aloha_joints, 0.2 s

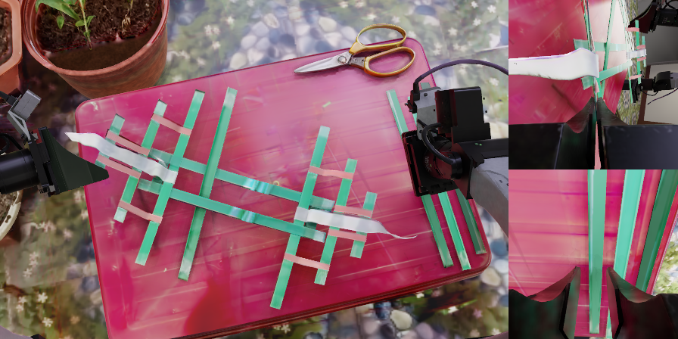R joints 6 95 52 -29 -3 -7, 308 -276 32, 32 8 -94, 23 -97 0, 28. L joints 19 102 50 -23 73 5, 309 244 99, 38 -88 -29, -22 -39 89, 2. Camera 31 8 1036, 28 0 -96, -1 -100 0
[0.326, 1.783, 0.874, -0.407, 1.266, 0.094, 0.03, 0.098, 1.650, 0.914, -0.497, -0.050, -0.124, 0.32]

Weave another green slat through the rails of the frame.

[0.326, 1.783, 0.874, -0.407, 1.266, 0.094, 0.00, 0.097, 1.682, 0.883, -0.442, -0.046, -0.125, 0.32]
